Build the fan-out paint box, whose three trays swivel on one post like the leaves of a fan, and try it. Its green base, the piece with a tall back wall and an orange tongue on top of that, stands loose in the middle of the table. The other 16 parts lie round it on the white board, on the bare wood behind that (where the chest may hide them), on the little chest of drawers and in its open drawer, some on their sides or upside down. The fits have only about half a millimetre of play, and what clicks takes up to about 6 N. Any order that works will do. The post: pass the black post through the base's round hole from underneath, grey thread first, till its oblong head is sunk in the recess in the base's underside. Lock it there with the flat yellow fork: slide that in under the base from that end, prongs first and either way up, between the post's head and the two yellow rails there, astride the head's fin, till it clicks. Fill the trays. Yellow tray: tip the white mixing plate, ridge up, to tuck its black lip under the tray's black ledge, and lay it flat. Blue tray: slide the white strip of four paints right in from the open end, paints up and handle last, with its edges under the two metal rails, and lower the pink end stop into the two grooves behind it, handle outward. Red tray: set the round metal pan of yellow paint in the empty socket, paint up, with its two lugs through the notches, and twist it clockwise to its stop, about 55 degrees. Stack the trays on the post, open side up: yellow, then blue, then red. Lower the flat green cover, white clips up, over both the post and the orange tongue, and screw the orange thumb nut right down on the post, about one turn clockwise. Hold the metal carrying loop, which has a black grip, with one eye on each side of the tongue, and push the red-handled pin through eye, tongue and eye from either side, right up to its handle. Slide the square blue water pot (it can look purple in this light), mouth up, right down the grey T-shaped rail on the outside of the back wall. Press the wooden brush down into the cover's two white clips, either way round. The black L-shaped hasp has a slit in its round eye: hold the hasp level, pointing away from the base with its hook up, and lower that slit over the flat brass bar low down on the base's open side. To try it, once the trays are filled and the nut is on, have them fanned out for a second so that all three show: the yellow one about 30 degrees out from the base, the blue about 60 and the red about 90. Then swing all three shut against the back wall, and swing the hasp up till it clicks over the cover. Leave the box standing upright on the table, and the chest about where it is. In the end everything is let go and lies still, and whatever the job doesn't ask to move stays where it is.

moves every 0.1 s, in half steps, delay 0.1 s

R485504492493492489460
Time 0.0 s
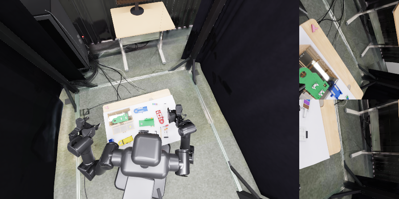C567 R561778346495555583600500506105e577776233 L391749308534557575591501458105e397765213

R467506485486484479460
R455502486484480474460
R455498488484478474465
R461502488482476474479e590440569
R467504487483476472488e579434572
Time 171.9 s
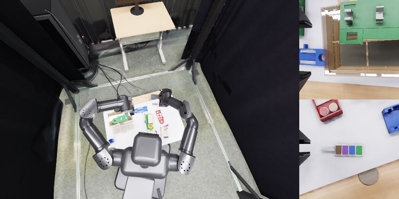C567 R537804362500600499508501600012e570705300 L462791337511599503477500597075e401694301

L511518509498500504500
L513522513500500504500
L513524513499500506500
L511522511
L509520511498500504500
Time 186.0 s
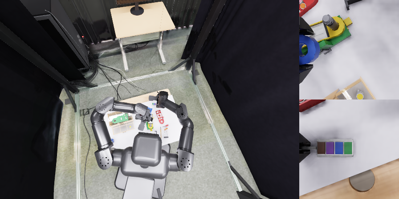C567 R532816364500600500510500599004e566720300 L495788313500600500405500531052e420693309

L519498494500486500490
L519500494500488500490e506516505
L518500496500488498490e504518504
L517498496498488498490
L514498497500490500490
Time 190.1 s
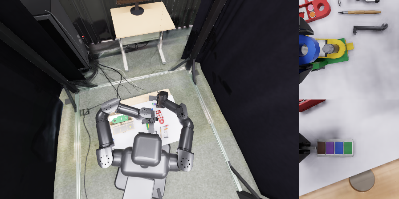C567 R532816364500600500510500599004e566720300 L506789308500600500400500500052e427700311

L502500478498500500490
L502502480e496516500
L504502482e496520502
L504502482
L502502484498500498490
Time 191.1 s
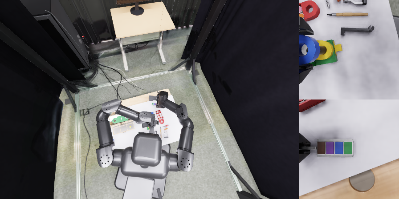C567 R532816364500600500510500599004e566720300 L507790301501600499400501500052e427703311

L498510500
L500508500
L500508500
L500510500e498518500
L500510500e496520500
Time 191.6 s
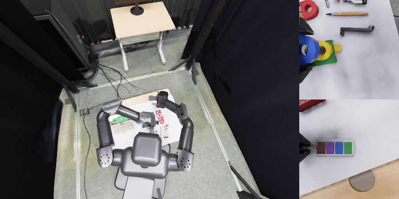C567 R532816364500600500510500599004e566720300 L507792301501600499400501501052e427704311

L500508500
L500506502
L500506502
L498506500
L498508500
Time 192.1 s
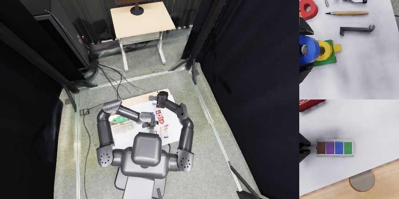C567 R532816364500600500510500599004e566720300 L507793301501600499400501500052e427706311

L500508500
L500508500
L500508500
L498508500
L498508500
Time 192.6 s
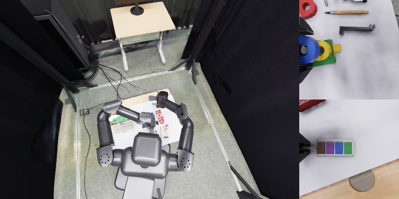C567 R532816364500600500510500599004e566720300 L507794301501600499400501500052e427707311

L500506500e498514500
L500504500e498514500
hold
hold
L500510502
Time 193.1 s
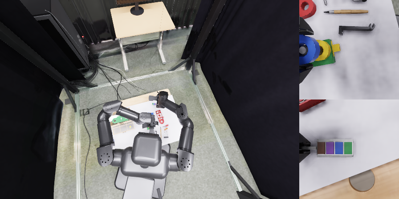C567 R532816364500600500510500599004e566720300 L507795300501600499400501500052e427709311

L500518502
L498524500
L498524498
L498516498
L500514498
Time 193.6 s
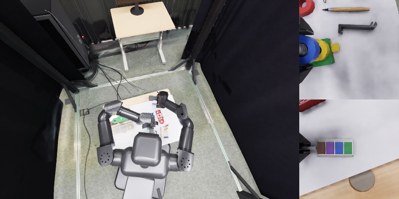C567 R532816364500600500510500599004e566720300 L507799301501600499400501500052e427711311

L500516500
L498516500e498522498
L500516500e498522498
L500514498
L500512500
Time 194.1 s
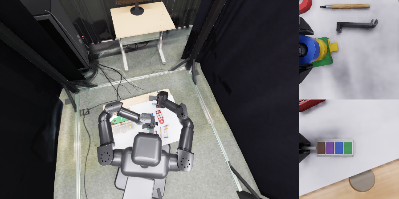C567 R532816364500600500510500599004e566720300 L507802301501600499400501500052e427714311

L500512500
L500512500
L500510500
L500510498
L500510498
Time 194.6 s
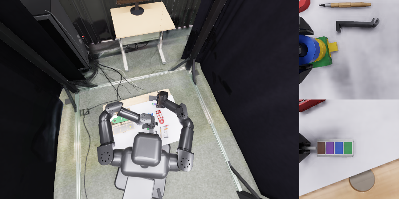C567 R532816364500600500510500599004e566720300 L507804301501600499400501500052e427716311

L500508500e498516498
L500508500e496518498
L500506500
L500504500
L500504500
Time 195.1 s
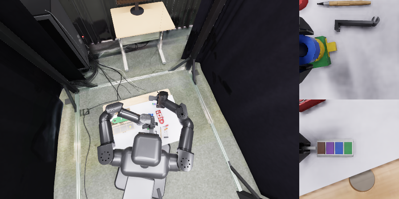C567 R532816364500600500510500599004e566720300 L507806301501600499400501500052e427718310

L500506500
L500508500
L500508500
L500506500
L500506500
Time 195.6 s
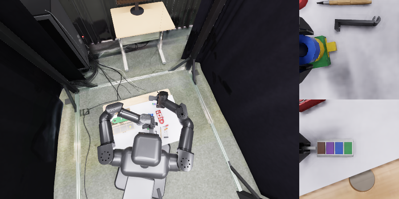C567 R532816364500600500510500599004e566720300 L507807301501600499400501500052e427718310

L500508500
L500510498e498516498
L500508498e498516498
L500506498
L498506498
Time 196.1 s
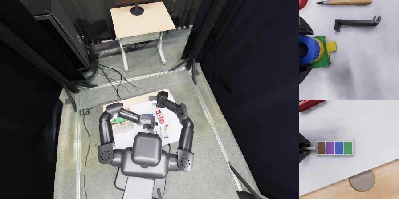C567 R532816364500600500510500599004e566720300 L507807301501600499400501500052e427720310

L498506498
L498506498
L498506498
L498506498
L498506498
L498506498
L498506498
L498506498
L498506498
L498506498
R498490498498498500497 L498506498500500500514
R496478496498494500497 L498506498500500500507
R496468500500492500497 L498506498500498502505
R493460505504492500497 L498504500
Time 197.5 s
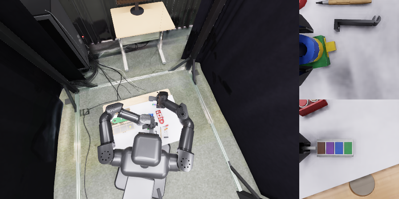C567 R532814362501600498507501600004e567718300 L507807301501600499400501500058e427720310

R493464507504494500497 L498504498
R488470501502482500497
R482472494502470500497
R486480497502478500497
R490484501502484500497 L498490498
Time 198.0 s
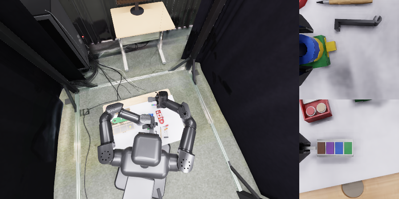C567 R530809360501600500492501600004e570714300 L507808301501600499400501500058e427720310

R490484501502484500497 L500478498
R488484499502482502497e510498497 L502468502e488498499
R490484501502482502497e510498497 L502468502e486498499
R488488499500488502497 L504476500
R488488499500490500497 L498476502
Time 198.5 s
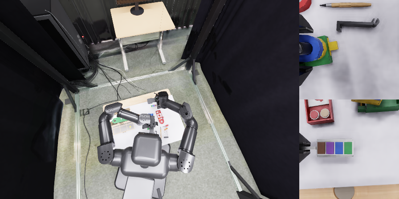C567 R528808359500600499479501598004e572712299 L507802301500600499400500500058e425719310

R490486501502488500497 L491472505
R490486501502488500497 L491470505
R492486501502488500497 L491470505500502498500
R492486503502488500497 L491470507
R492486501502488500497 L491470507
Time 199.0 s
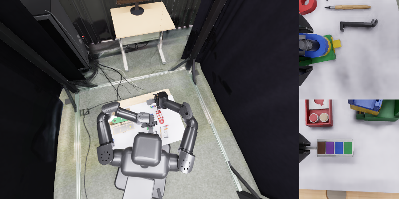C567 R526806358501600500469500595004e572711299 L504795302501600499400501500058e422716310

R492486501502490500497 L491470505
R492486501502490500497 L485480509
R494486503502488500497e506502499 L479488512502502500500
R494488501502488500497e506502499 L475492514
R488490499500490502497 L475492514500504500500e471502491
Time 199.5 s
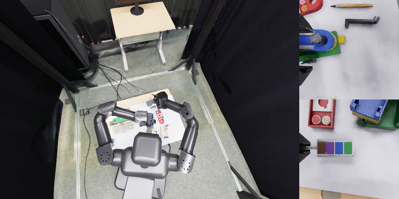C567 R526805358501600501461500592004e573710299 L500791304501600499400501501058e416713308

R488490499500490502497 L475494514e469504489
R490488501502490500497 L477494514
R492486501502490500497 L475492514502500498500
R494488501502490500497 L481492512
R496488504502492500497 L481496510
